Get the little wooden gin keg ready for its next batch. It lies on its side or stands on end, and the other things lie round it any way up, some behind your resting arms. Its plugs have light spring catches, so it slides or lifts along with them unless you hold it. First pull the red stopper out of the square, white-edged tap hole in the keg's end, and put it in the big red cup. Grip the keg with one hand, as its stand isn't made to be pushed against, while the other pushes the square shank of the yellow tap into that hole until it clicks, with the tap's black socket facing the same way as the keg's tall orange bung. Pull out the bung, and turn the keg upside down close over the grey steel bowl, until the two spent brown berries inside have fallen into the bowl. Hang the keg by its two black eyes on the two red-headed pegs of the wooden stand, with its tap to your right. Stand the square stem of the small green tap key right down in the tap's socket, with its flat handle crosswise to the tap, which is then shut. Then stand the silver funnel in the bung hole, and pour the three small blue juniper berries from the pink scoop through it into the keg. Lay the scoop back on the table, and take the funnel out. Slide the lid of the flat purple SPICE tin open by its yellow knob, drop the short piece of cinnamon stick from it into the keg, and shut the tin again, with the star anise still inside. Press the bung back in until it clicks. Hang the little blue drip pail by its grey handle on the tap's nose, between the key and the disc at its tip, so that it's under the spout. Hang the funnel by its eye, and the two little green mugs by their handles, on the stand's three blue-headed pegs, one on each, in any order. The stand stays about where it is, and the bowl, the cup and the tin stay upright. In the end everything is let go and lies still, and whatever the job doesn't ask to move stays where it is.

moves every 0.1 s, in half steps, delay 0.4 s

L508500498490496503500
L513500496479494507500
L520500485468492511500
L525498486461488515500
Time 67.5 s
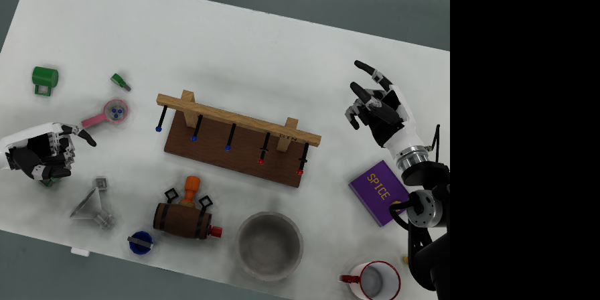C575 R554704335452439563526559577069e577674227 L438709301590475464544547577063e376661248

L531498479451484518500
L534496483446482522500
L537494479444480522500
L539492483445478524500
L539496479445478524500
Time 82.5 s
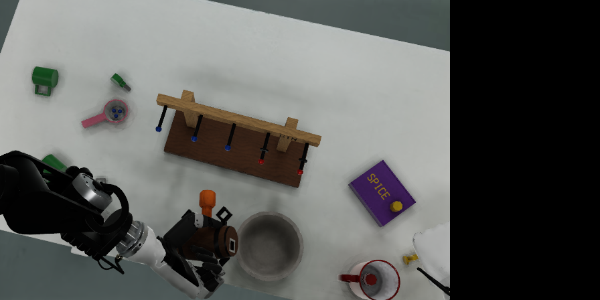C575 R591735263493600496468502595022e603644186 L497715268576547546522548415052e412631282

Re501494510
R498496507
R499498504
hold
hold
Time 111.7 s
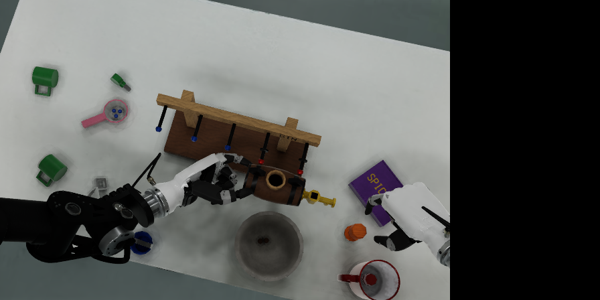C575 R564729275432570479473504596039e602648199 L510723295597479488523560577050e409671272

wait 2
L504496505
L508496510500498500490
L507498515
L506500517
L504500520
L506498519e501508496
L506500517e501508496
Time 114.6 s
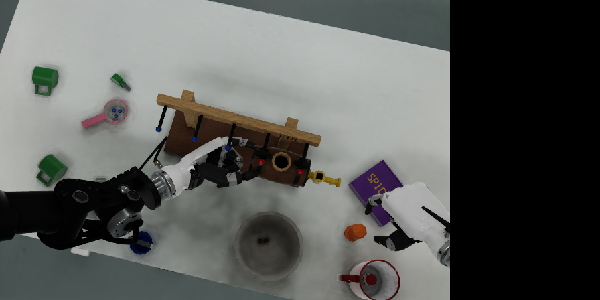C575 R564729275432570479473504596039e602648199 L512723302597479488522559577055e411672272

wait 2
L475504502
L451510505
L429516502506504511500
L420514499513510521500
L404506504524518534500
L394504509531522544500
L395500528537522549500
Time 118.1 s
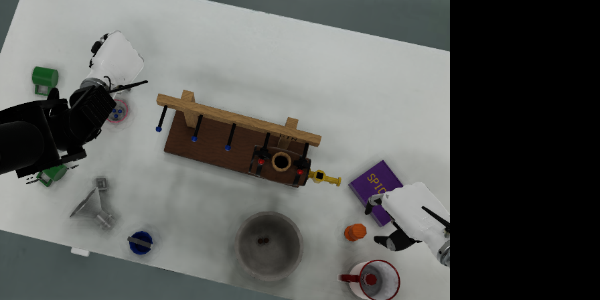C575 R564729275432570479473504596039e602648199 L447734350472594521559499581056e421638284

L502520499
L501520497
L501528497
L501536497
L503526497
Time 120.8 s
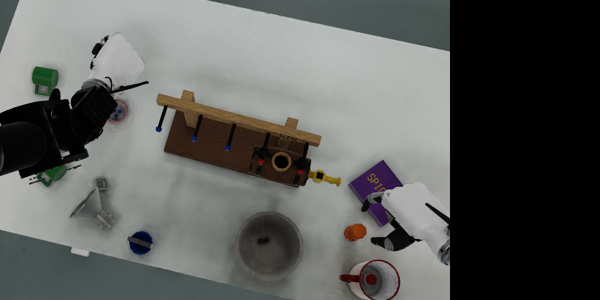C575 R561726275424562479478507597046e602648199 L447734349473594519558500581010e420638284

R465462495469526552500 L507418470472504454494
R465464495469526552500 L519412460471506449494
R461466492467522553500 L526412450468506447494
R463468491467520553500 L535418440468506447494
R464468493469518552500 L544424435468506447494
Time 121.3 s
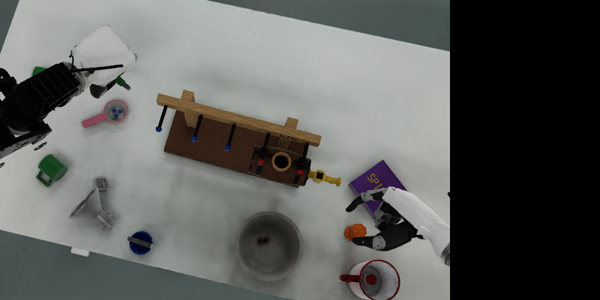C575 R551714274401514491495528596046e602648198 L451721343502600500563499578010e407629279

R466472492473516547500 L549440431468506454494
R468476493476514543500 L550450433471506457494
R470476491475512546500 L560450426470508453494e472532486
R468474492472512549500 L566452418467508452494e475540489
R465474490471512554500 L565466409464506453494
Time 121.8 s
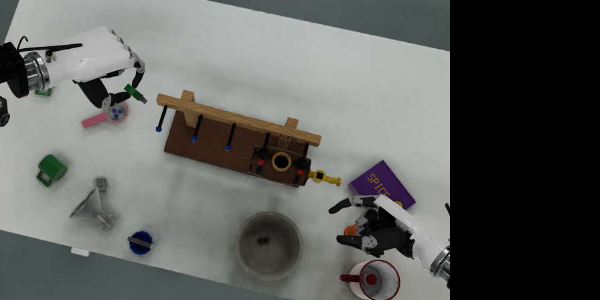C575 R543705273405470512495551586046e602651196 L461701329545585472565490575010e394625272

R463472491472512555500 L577462408463508451494
R463472491472512557500 L585462407464510449494
R463470491473512559500 L587466406464512449494e514586510
R461472492472512562500 L582472410464512453494e518600505
R461470492474512563500 L573490415462508460494
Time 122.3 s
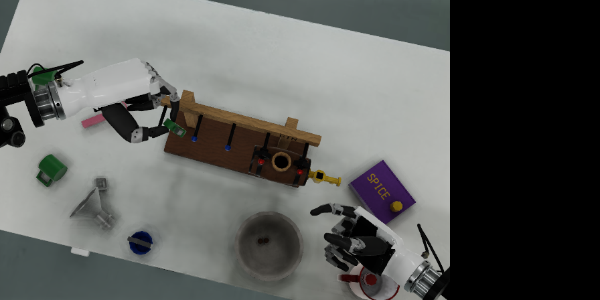C575 R535696272434435537477565572046e601656195 L481684308575541448563480575010e390634270

R461470492477514564500 L569486427469508462494
R461470492477514564500 L564484433472508465494e539610483
R463472491478514562500 L548496447474506473494
R467472494481514557500 L537500458481504479494
R471478495484512547500 L525496475489502487494
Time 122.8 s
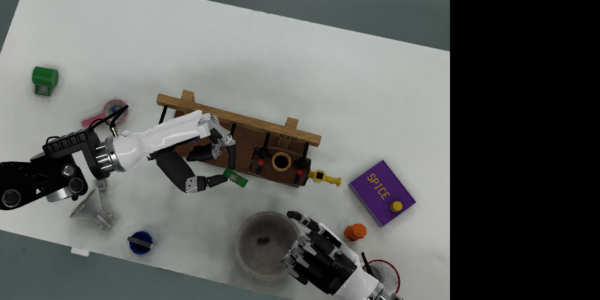C575 R527687271482422561449560562046e597665194 L502673288578490438558474577010e395653272

R475480495488510540500 L515498482491502492494
R482486497492508532500 L508498493496502495494e503536476
R484488497492508528500 L505500496e500536473
R491494499494506515500 L503512495
R495498497 L501506496
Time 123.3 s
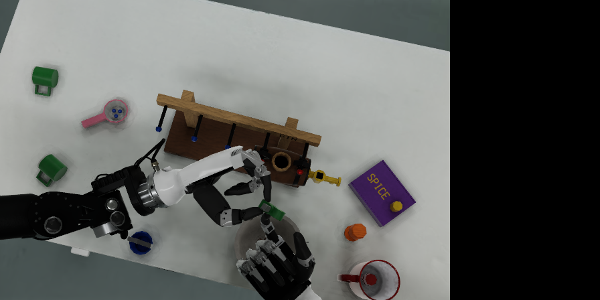C575 R519680271527436572432541561046e590678192 L512671277571465439556475579010e403671269

hold
hold
hold
hold
R499482509505490496500
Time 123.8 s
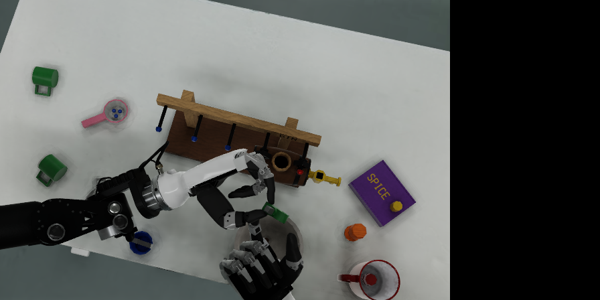C575 R517678270539444573430533563046e585683191 L513671277570463439556475579010e403676266

R497466518508482493500
R500462519507490496500
R501466515
R500480506
R501494502
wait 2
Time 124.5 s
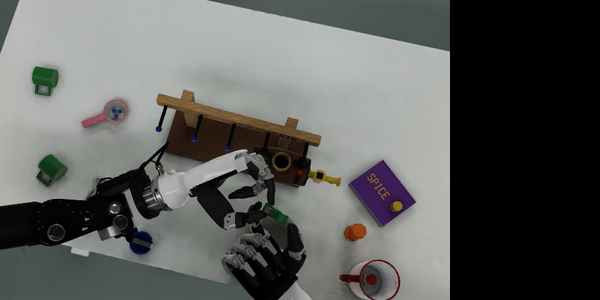C575 R517672273532441574426533559046e588680195 L513671277570463438556475579010e403676265

R501500502499500498460
R501500502499500498460
R502500499500500500471
R500500500500500500471
R500500500500500500472
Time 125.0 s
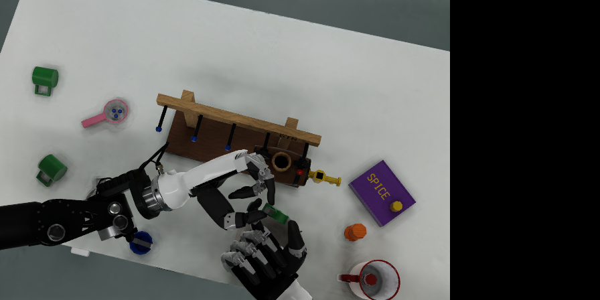C575 R516670273532441574426533559040e589679195 L513671277570463438556475579010e403676265

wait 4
L500500500500500500524
L500500500500500500524
L501500502500500500514
L501500502500500500505
hold
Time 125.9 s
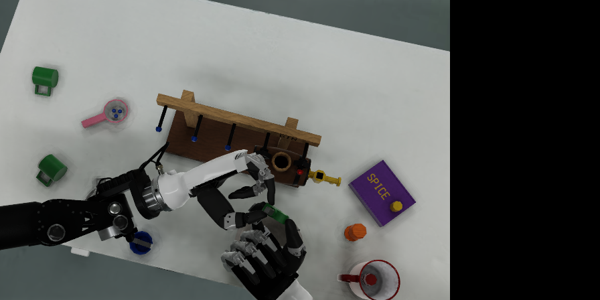C575 R516670274532440574426533559033e589679195 L513671277570463438556475579011e403676265

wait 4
L492480501
L482464502
R514510510504500486490 L475462506499498503500e465490484
R527520519508500472490 L475468512498496507500e462490479
R533520523513498456490 L466494526490490522500
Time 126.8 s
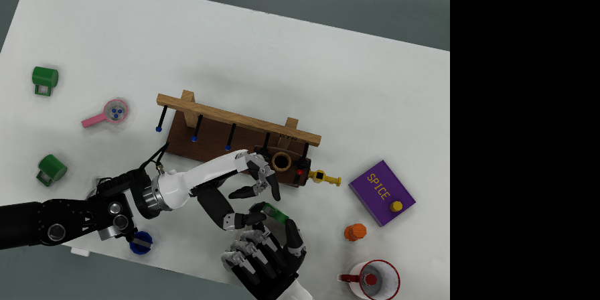C575 R516670274532440574426533559033e589678196 L513670277570463439557475579024e402675265

R530518522517496444490 L456502546486484536500
R532518521519496437490 L438520562482480548500
R530518522521496434490 L426534568480478555500
R528516520523496436490 L415556563477478560500
R528516520523494436490 L409566557475478559500
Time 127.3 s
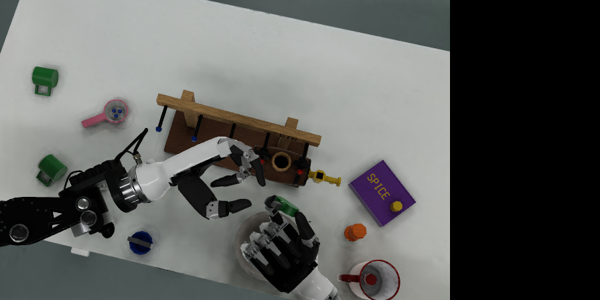C575 R521674277515430570435546560033e593672196 L507663281576467444554486583024e393669263

R525518519523494436490 L405580546473478559500
R525516519523496436490 L405586537475480559500
R523516520523496436490 L406590522474482557500
R523514520523496436490 L408590515476480554500
R523514520523494436490 L415584503479482551500
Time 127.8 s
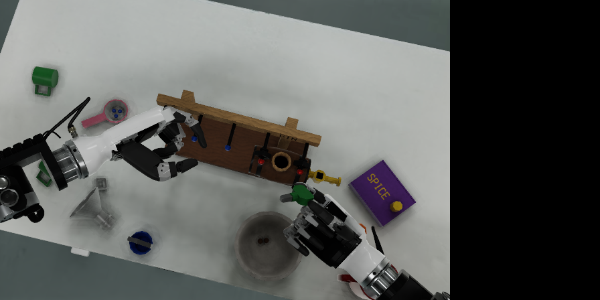C575 R528680281467423554465563569033e600659198 L487677296594500465534531589024e378648257

R520516517524494438490 L419578497480484549500
R520518517522496438490 L425572489482484548500
R518520515522494438490 L427566484482484548500
R516520518524494438490 L445552480486488540500
R514524518524494438490 L462516506499490534500e550420549
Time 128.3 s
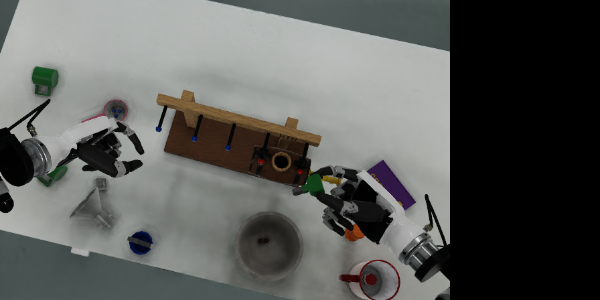C575 R533686286424447537499558582033e602649199 L462702299588541475495560580024e375638254

R512526517524494438490 L466508507500492534500e563420551
R513530519524496438490 L470510504500494534500
R506536519522494444490 L475510500502494531500
R504540518521494447490 L467520483496492533500
R499548517517496456490 L475516483497494528500e578470538
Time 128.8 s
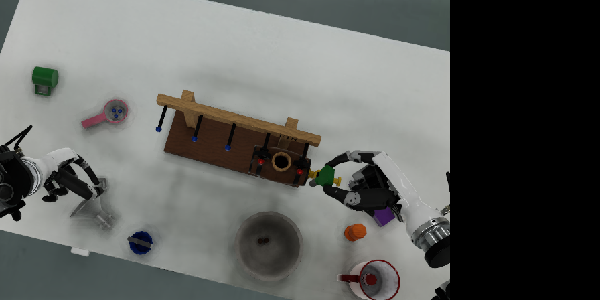C575 R539693290404494526523532592033e602644202 L443721291569569477458564564024e383628262

R495552516513496468490 L481512487497496522500
R495552510505498484490 L494506494499500511500
R494544502 Le530486509
R496526499 Le523486505
R497510499 L508496506
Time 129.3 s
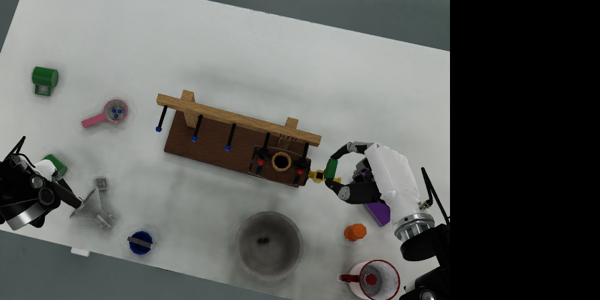C575 R542704295410536525527501596033e600645208 L433725288549585479435551556024e400617273

hold
hold
hold
hold
hold
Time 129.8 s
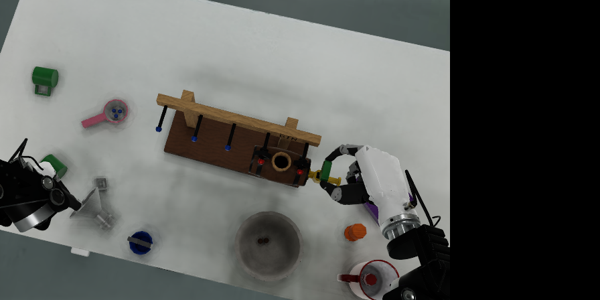C575 R541711296412539525527499596033e599649211 L432726288546586479433549556024e405615275

hold
R498502501507496502490
R497506499512494505490
R499516498505498503490
R499522498
R498524501
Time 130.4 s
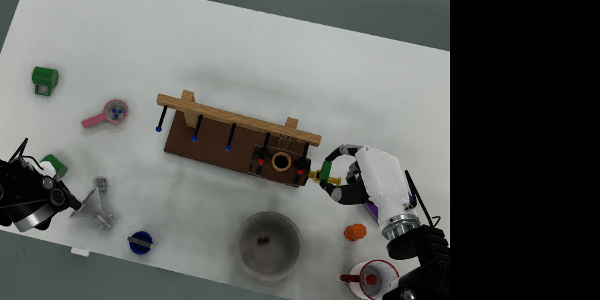C575 R541711296411539525526497597033e599649211 L432726288546586479433549556024e405615275

R499528498e496530493
R499518498e497524490
R501512496
hold
hold
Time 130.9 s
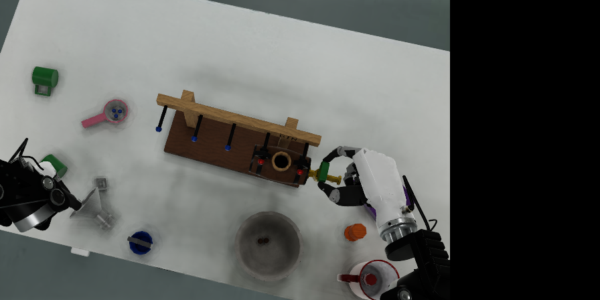C575 R541715296410537525524494597033e598653211 L432726287546586479433549556024e405615275

hold
L511518494498500501494
L520536491498502501494
L519542487
L516540484e550524524
L508524491e540508514
